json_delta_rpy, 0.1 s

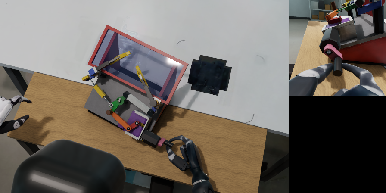R 389 -93 64, 20 94 -26, 98 -18 10, 14, tips 1 94 167, 1 132 180, -12 97 120, -32 101 120, -51 103 119. L 310 324 214, 53 -50 -69, 82 8 57, 38, tips -13 106 157, -14 165 162, 5 116 106, 20 117 104, 41 119 105. Camera -16 -147 1315, 39 13 -91, 31 -95 0

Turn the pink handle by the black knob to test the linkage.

{"right": {"position": {"x": 0.5, "y": -0.1, "z": 2.3}, "grip": 0.00}, "left": {"grip": 0.44}}
